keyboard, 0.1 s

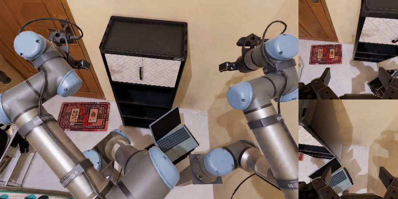R 392 595 515, 0 88 47, 100 -1 1, 87. L -317 582 506, 0 86 50, 100 0 0, 88. Camera 1870, 2 86 51, 100 -2 0

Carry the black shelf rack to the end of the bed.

L> a5 f26 w11 k2 q1 l3
